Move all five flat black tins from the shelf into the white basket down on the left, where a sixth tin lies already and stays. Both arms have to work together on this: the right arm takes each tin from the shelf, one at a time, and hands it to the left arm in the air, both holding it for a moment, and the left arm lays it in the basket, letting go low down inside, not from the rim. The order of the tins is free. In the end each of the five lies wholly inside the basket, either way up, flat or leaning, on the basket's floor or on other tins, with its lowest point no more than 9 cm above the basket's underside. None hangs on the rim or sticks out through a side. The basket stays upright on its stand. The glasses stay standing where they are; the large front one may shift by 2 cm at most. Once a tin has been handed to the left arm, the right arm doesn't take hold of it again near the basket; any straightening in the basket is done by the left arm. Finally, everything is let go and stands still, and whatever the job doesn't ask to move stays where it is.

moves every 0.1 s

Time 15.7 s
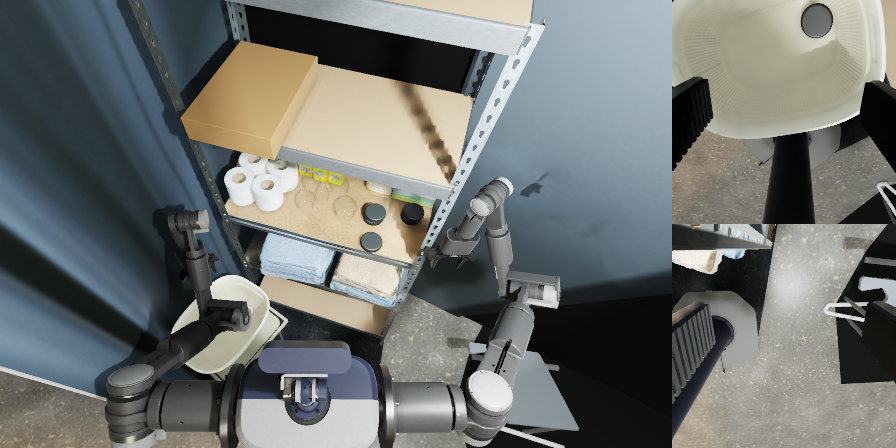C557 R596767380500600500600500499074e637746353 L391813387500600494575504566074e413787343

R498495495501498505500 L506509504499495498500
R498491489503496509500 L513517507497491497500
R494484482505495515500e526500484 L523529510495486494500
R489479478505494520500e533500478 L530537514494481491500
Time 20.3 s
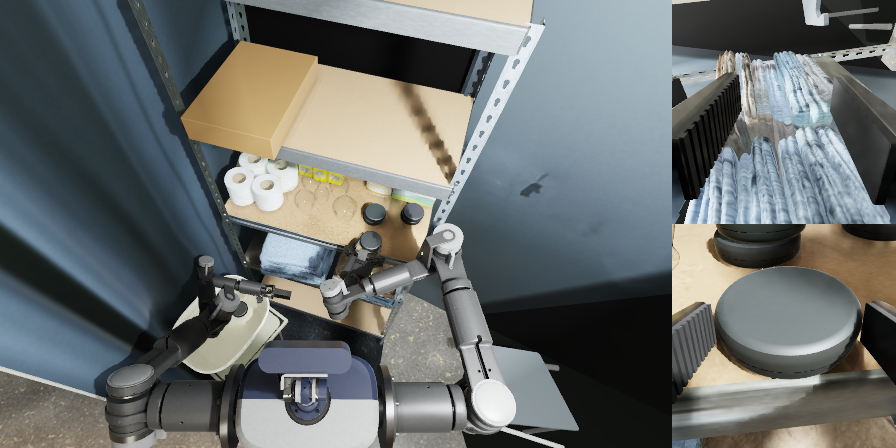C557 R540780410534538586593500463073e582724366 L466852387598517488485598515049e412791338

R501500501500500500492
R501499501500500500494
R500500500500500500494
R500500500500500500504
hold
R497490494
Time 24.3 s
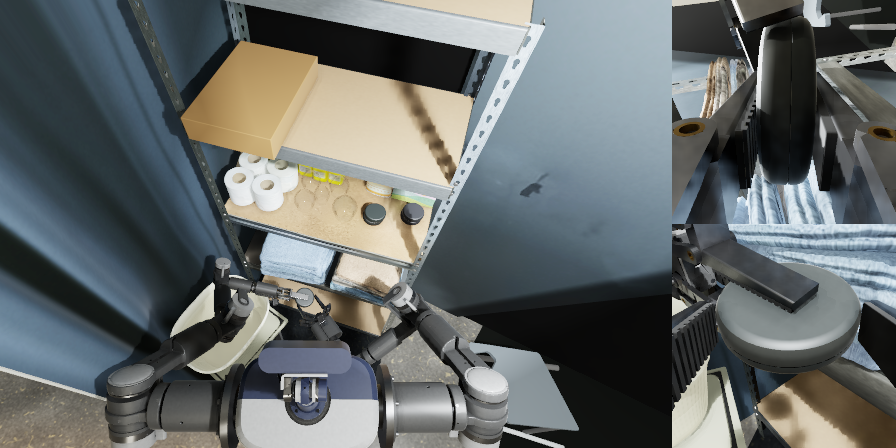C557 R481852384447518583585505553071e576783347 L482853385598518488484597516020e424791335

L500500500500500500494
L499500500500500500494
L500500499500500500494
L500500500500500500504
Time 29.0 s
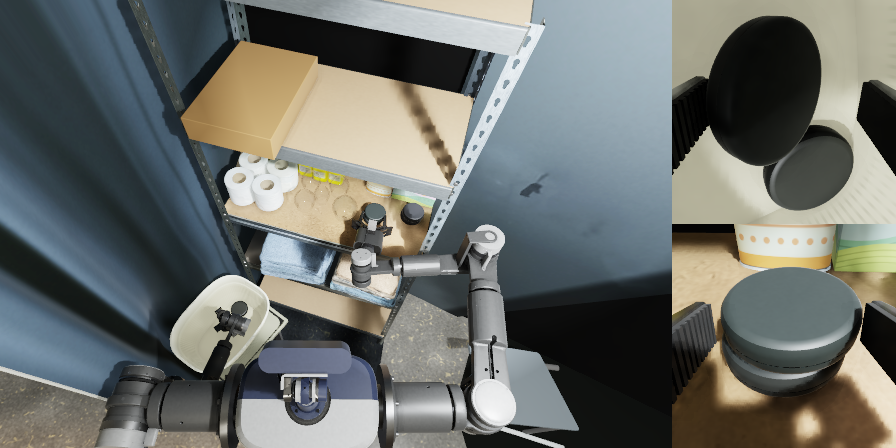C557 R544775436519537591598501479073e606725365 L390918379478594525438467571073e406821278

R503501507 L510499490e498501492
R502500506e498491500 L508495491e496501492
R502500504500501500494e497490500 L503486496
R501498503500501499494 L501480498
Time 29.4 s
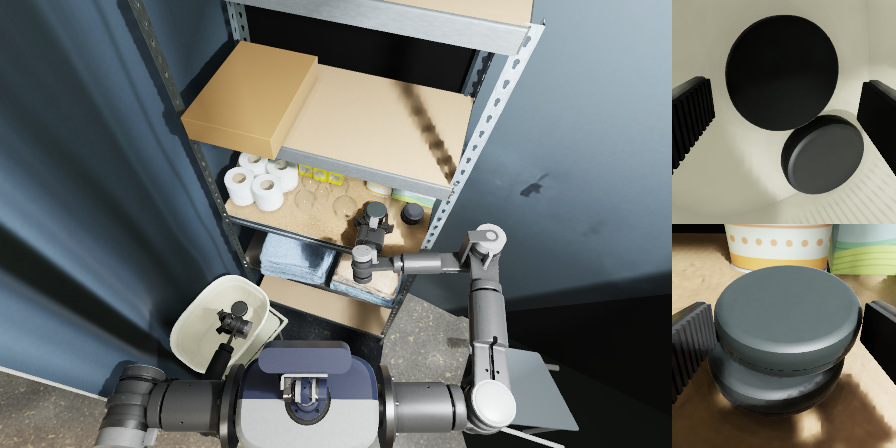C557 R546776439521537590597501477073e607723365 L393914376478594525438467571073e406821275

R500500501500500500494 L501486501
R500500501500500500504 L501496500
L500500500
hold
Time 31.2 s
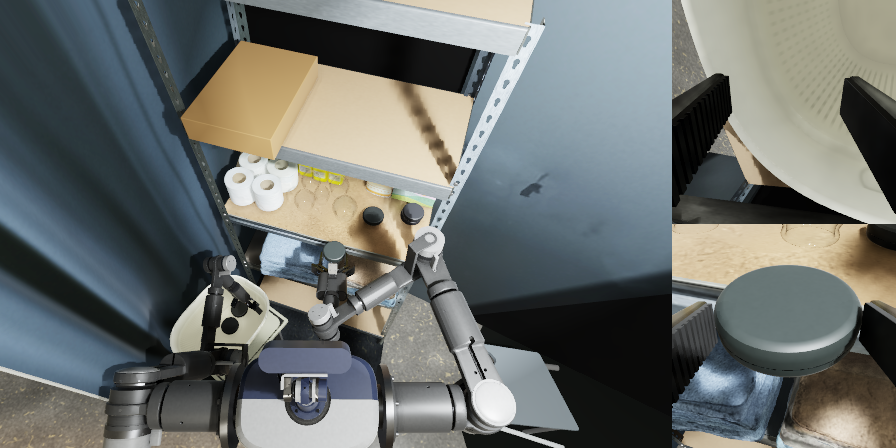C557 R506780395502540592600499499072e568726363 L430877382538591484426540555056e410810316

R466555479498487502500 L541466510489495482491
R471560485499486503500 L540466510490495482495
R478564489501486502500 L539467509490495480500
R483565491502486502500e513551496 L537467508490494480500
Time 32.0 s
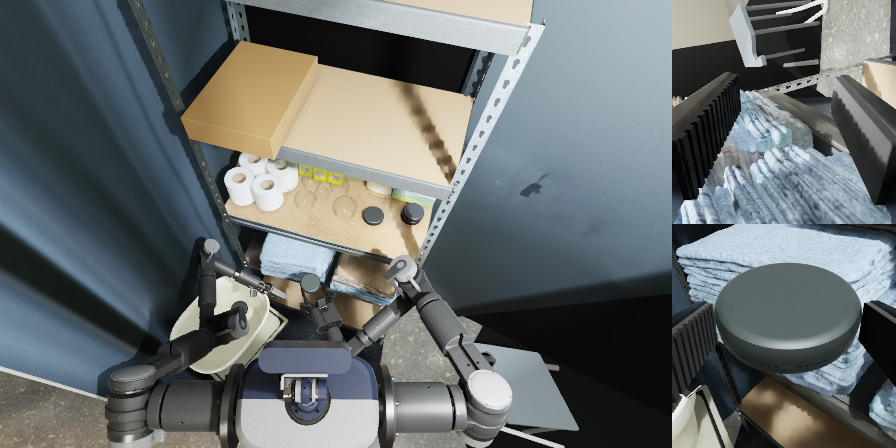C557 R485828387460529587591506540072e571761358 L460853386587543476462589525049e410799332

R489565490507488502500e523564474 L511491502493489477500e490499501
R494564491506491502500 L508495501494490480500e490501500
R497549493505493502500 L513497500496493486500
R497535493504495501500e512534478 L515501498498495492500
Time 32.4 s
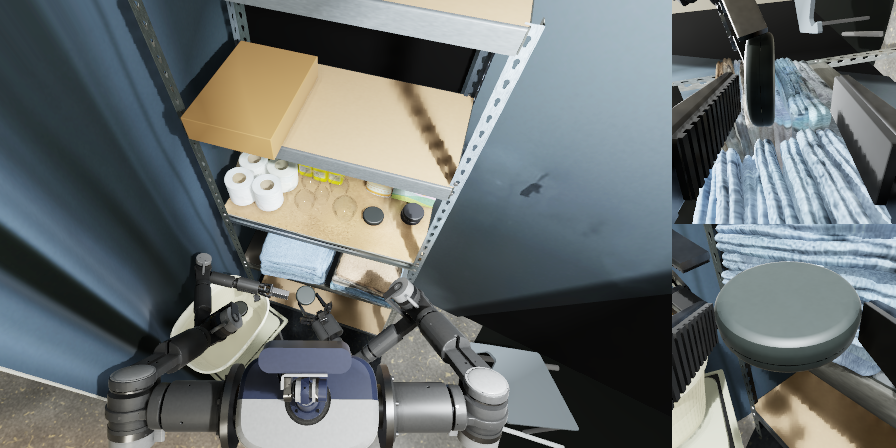C557 R481849384447518583585505553071e577780349 L465851387597519486483597516049e407799332

R498519496502497500500e512522485 L510501498499498496500
R504510499 L503501498
R502501501
hold
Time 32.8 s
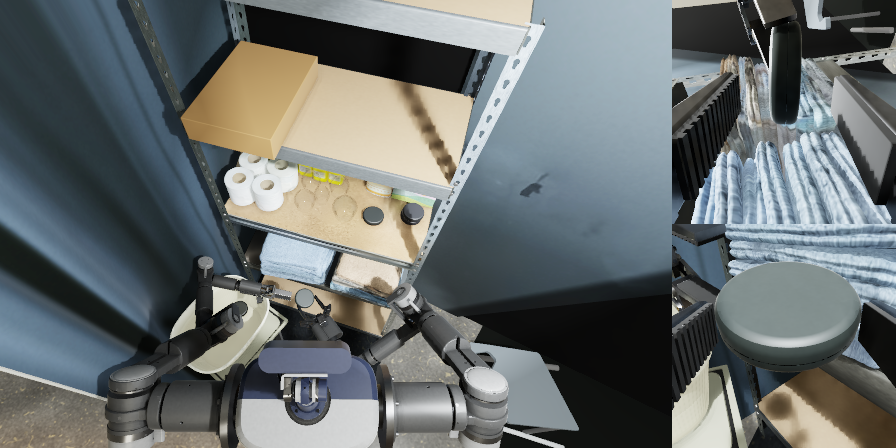C557 R481853383446518582584505554071e579785346 L467851386598516487486598515049e408799330

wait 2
L511501499500499501494
L521503498501499501494
L530503496501500500488
L531504495500500500491
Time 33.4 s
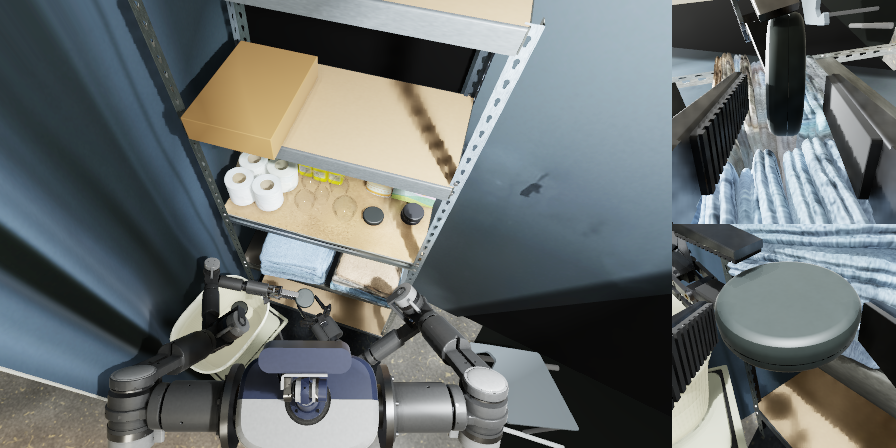C557 R481853383446518582584505554071e579785346 L475852386598518488484597516038e414800329

L527503495500500500488
L523503495500501499493
L513502497499501499488
L504500498499500500488
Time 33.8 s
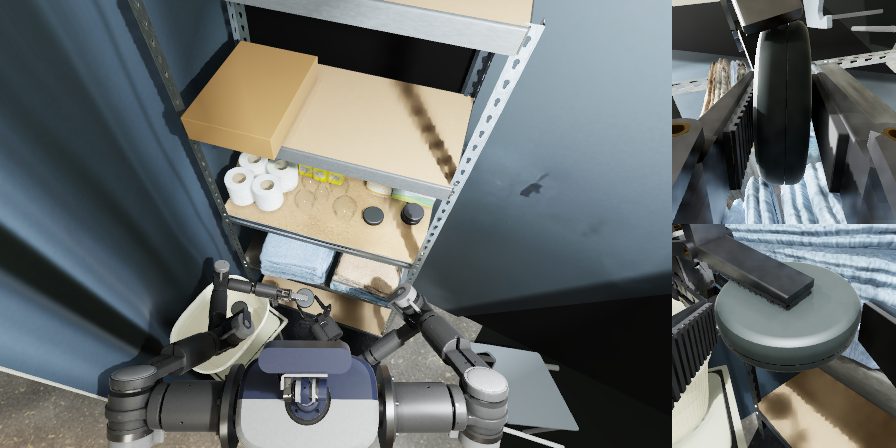C557 R481853383446518582584505554071e579785346 L482853384598517487485598516023e417800327

L500500500500500500488
L501500500500500500489
L500500500500500500494
L500500499500500500494
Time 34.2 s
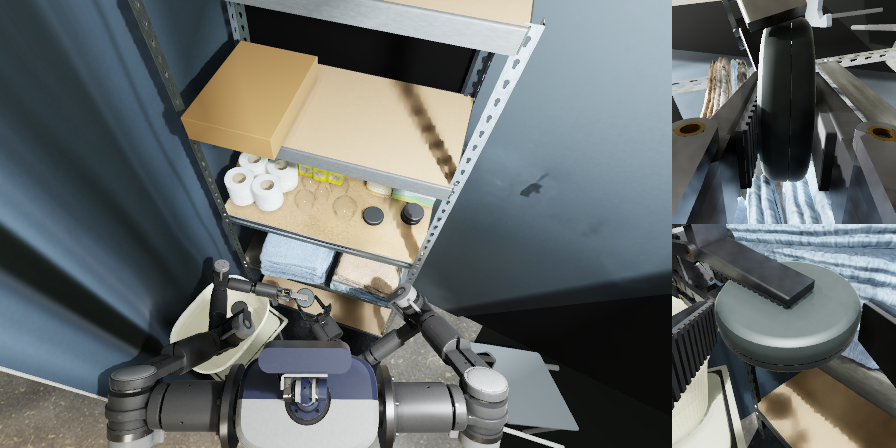C557 R481853384446518582584505554071e579785346 L482853385598517488485598516020e418800327

L500500500500500500494
L500500500500500500504
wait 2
R502501496500500500514
R504502493500500500505
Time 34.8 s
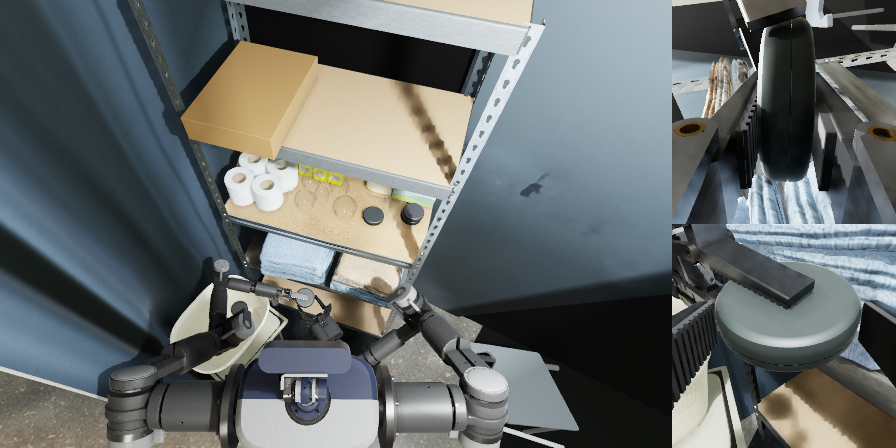C557 R481852383446518582584505554072e580784346 L482853385598517488485598516020e418800327

R507503488498499498500e516506497 L488500505501500503500
R510503483495497496500e523502500 L477499509502501506500
R511493492489496490500 L462502509505502514500
R508482501485495484500 L451506507508503521500
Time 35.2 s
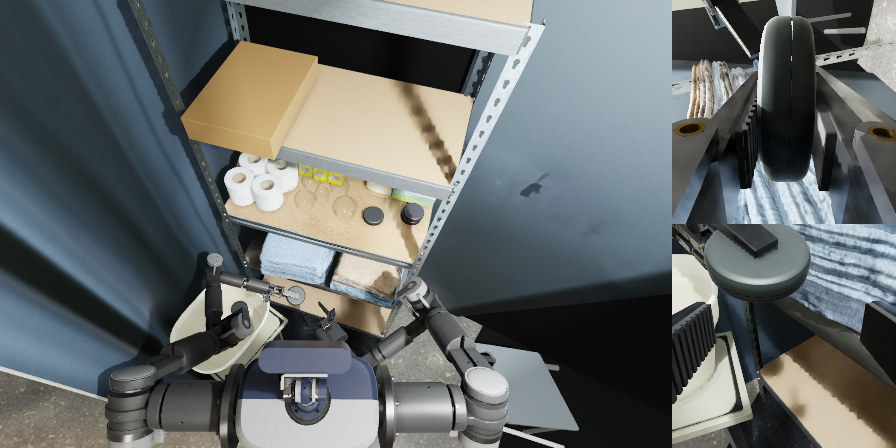C557 R485854377446535576582501558073e586779350 L470854387594533487470593521020e417800327

R506455513488500483500 L447510503510504524500
R509441517492505482500 L445513499510504526500
R509435517495509486500e488450519 L445514496509502527500
R510435517498511488500e485461512 L446516493508501527500
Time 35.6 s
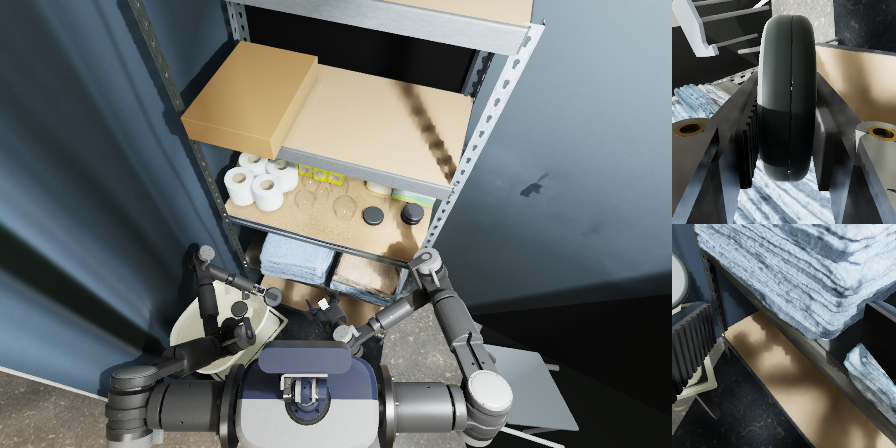C557 R492833383466556575586486550073e584755362 L446860387573568489439571534020e417804322

R514439516498513490500 L447520489508500526500
R516439516499513492500 L447523487509500526500
R520441517501513495500 L450528485509500525500
R522442519502513497500 L452532483509500524500
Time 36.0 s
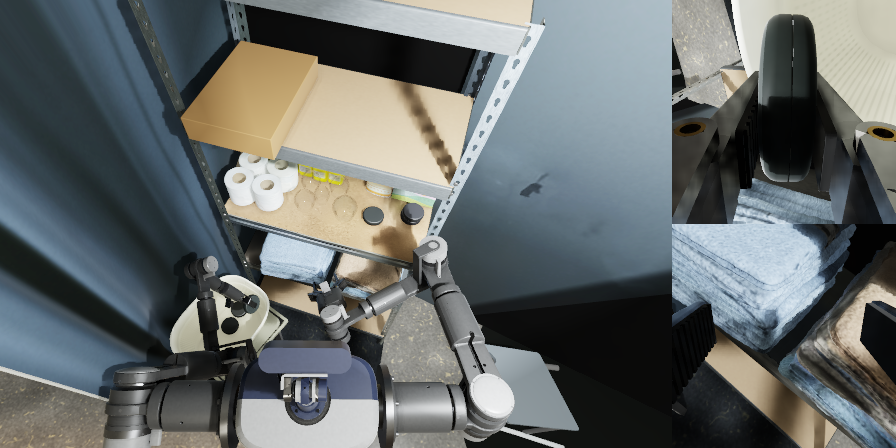C557 R501810390488560579592476532073e579742364 L424870382542591500417538541020e418811310

R525445520502513499500 L453537480509500524500
R528446522503514500500 L455540478508501524500
R531450524505514502500 L457541476507502524500
R534452527507514503500 L457541475507503523500
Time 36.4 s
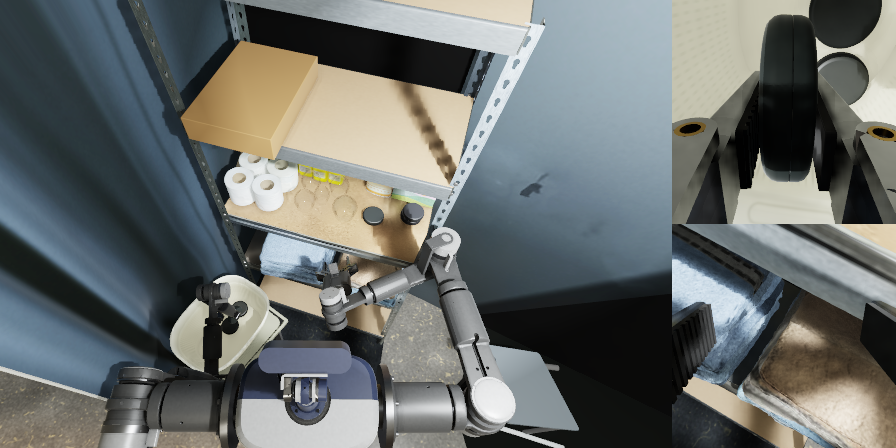C557 R512788398503556583596476513073e581731366 L404885376507599513411501545020e416818289

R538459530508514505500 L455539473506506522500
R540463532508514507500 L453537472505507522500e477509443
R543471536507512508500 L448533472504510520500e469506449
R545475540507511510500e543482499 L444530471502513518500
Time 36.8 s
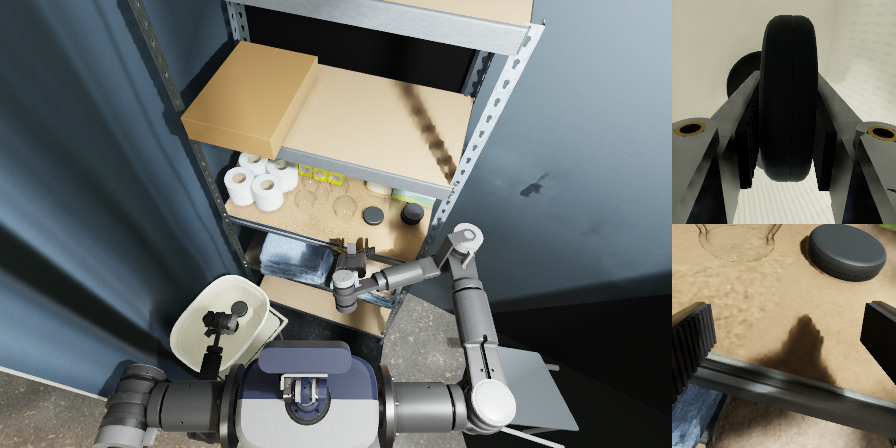C557 R528775412513548587599487493073e592725366 L383898367480595523421470554020e408821268

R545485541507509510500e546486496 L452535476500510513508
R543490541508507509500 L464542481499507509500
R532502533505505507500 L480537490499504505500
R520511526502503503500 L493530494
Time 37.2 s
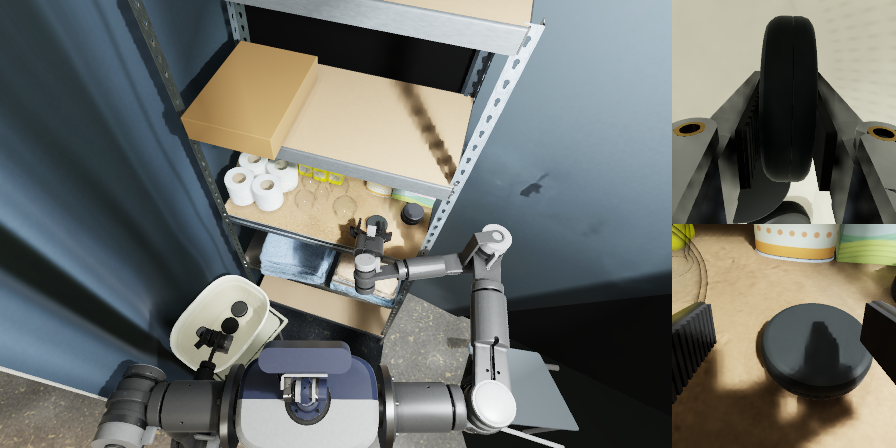C557 R541772427514542590599500484073e607722365 L372914361472593525430462561020e400821260

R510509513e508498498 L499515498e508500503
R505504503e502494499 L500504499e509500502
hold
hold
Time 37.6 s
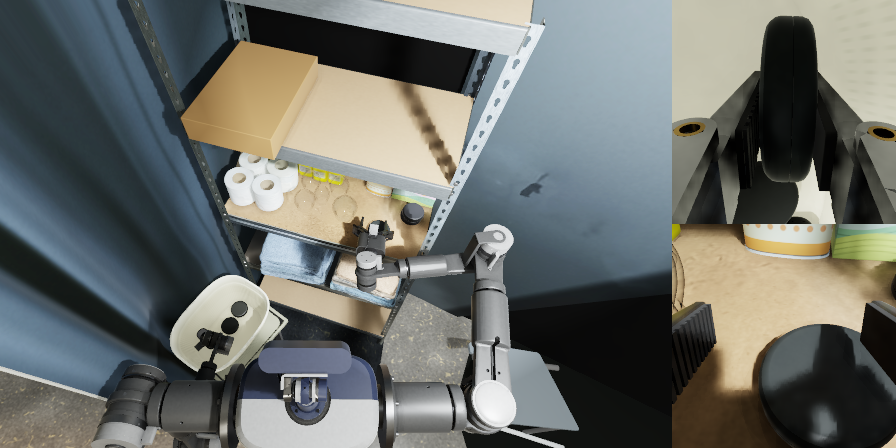C557 R543774429516542590599500483073e608722364 L371916360471593524430462561020e401821260

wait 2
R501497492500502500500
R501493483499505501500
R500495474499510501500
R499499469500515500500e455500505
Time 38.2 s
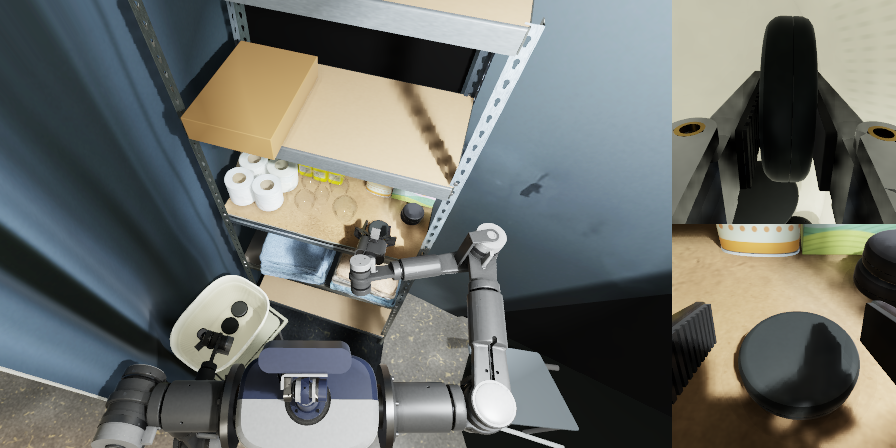C557 R547772422527542586595501470073e603722365 L371916360471593524430462561020e401821260

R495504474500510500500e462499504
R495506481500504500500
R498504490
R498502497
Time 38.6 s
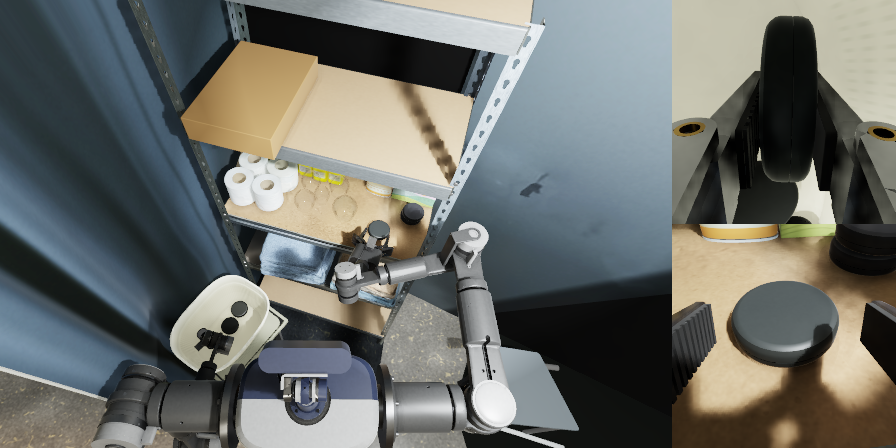C557 R546773415533542584593501463073e593723366 L371916360471593524430462561020e401821260

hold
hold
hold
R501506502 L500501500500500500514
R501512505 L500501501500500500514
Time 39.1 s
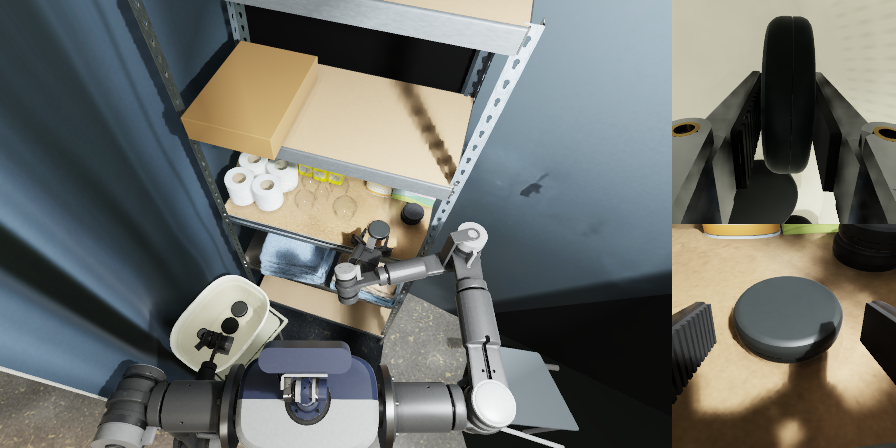C557 R545775416533543584593501463073e593723366 L371916361471593525430462561026e401821260

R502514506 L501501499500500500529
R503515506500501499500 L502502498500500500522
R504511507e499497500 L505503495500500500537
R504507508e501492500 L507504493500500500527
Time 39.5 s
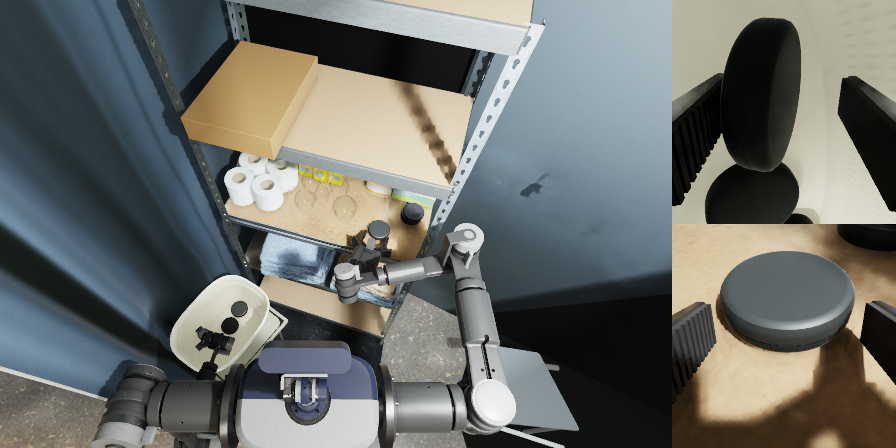C557 R546781418533543584593500463073e594725366 L372916360471592525430462560063e402821260

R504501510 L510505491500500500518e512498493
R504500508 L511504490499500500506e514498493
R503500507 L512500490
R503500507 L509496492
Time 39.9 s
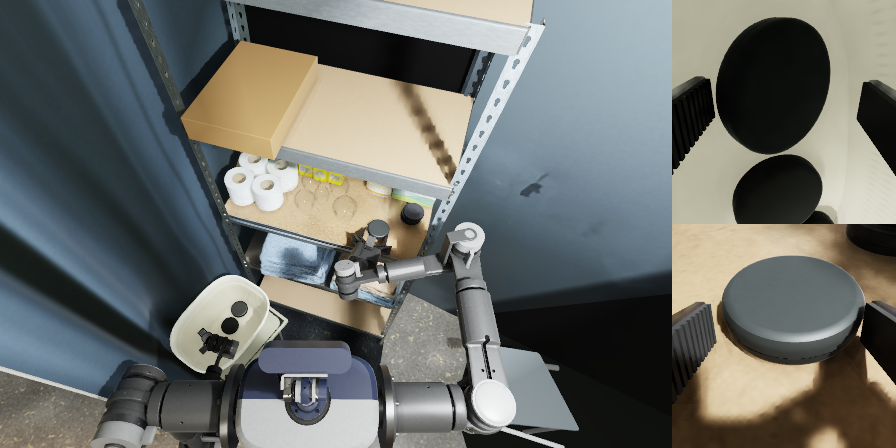C557 R546781421533543584593501463073e594724366 L376917357471592525430462561073e406820257

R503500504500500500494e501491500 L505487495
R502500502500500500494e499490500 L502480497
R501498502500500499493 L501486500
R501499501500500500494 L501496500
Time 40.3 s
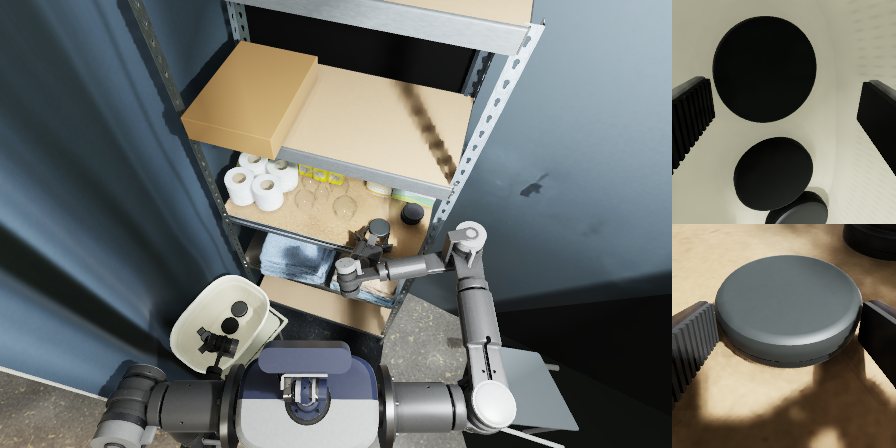C557 R548781422533543584593500463071e595721366 L377911357471592525430462560073e408820256

R500499501500500500494
R500499501500500500494
R500500500500500500505
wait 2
R498490494 L505486503499499497500
R495479488 L510471505497498495500
R479478474500496499500 L525464514494495489500
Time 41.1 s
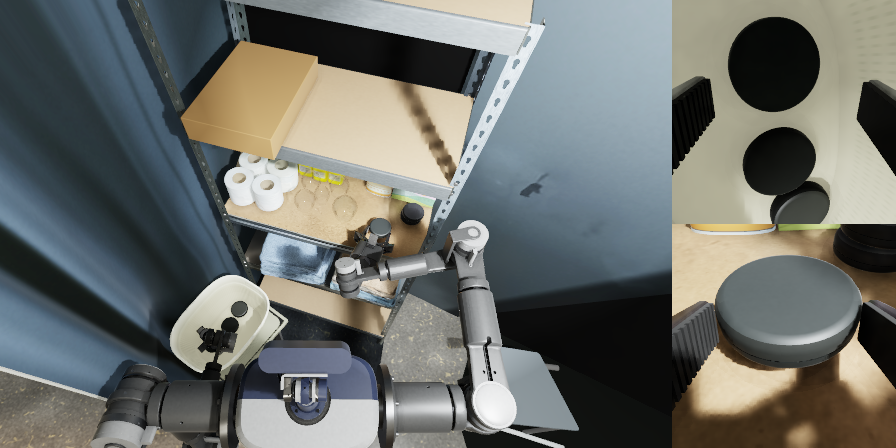C557 R547776419534543584593499463071e593719366 L381905355476595519427470561073e409820260

R466482462500493499500 L540463521491493484500e500505553
R454491457499490499500 L547462530491493482496e498502563
R448498456499489499500e454497496 L546463530491494482500
R445509458498488499500 L548465530491494481494
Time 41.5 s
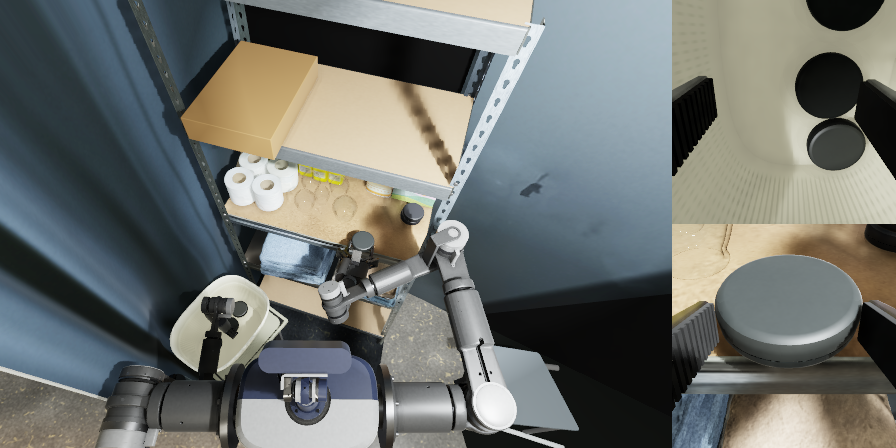C557 R529773402523544587597498475071e578717365 L400891364502600502417500556070e411820283

R444517462498487499500 L551466529491495480493
R448532469497486501500 L552467528492495480490e508485555
R451543475497484502500 L552467527492495480493e507482551
R461552484498484502500 L550467524492496479491
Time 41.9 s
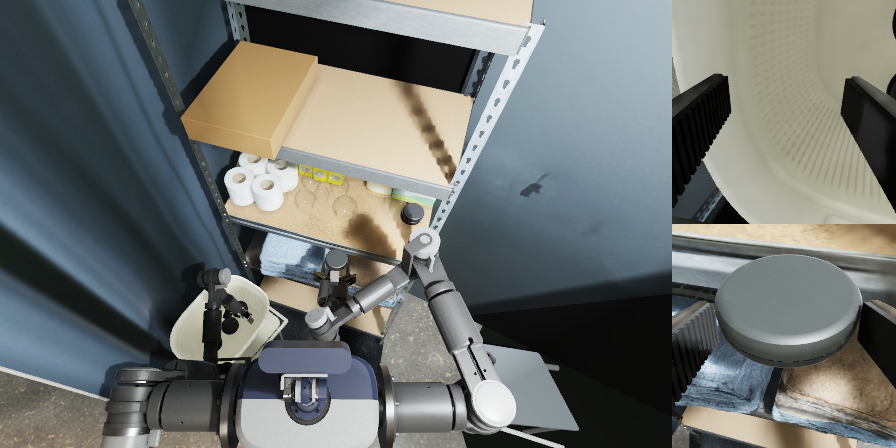C557 R508787391504546589600499496071e566725363 L422878373532594489418533547058e415813305

R467558490499485502500 L550466524492496478495
R474562493501485502500e506547499 L550466522492496478491
R477564494502485502500e512553498 L549466521492497477495
R481568492502485502500 L547467520492496475500
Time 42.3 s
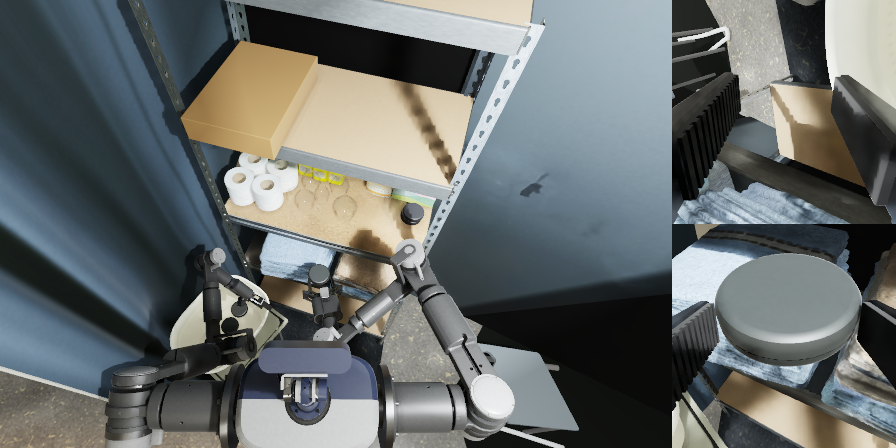C557 R494811388480543588598504520071e567743362 L444865380562576481433564537049e417805321

R482567493504485502500 L544468519492495474500
R483566492506485502500e515559487 L539470517492494473500
R482566492508485503500e521567482 L535472515491493471500
R487567490507488503500 L524481511492492472500
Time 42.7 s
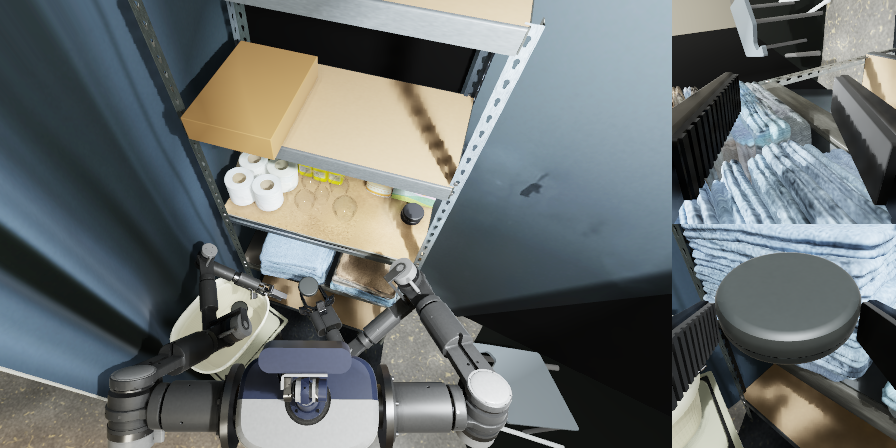C557 R485835386458531585591506542070e572764357 L461853386589541480463590523049e413799330

R489563491507488502504 L514488507493491473500
R490547492506491502500e517547476 L514496502495493481500
R494535494505494501500e521542477 L516500499496495489500e498498502
R501521497 L511500499498498495500e504498502
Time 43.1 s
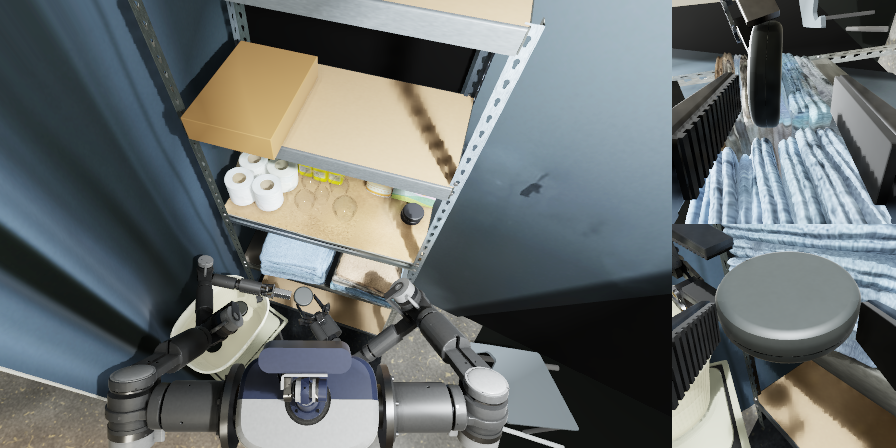C557 R480852383447523582585504553070e577780349 L467852387598517487485598515049e408798332

R504509499 L504499500
hold
hold
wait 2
L510501500502500500494
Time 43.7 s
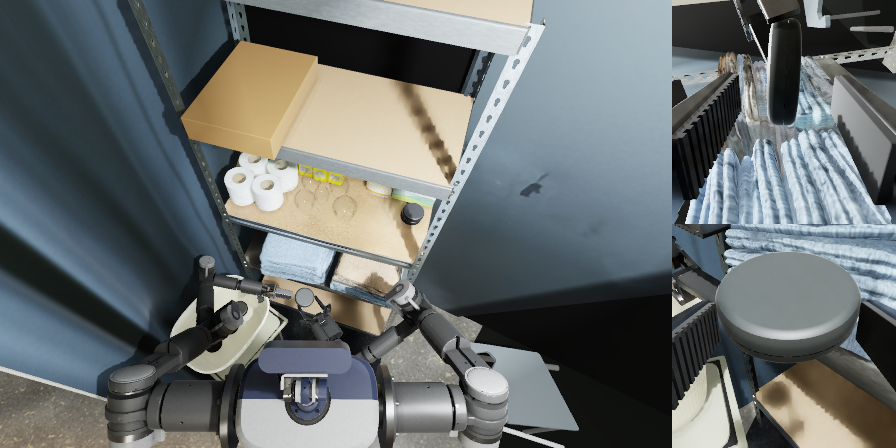C557 R481854383447523582585504553070e578782348 L468851387598517487485598515049e409798332

L521502500503500500494
L528503497501500500488
L531504495500500500492
L528504495500500500488
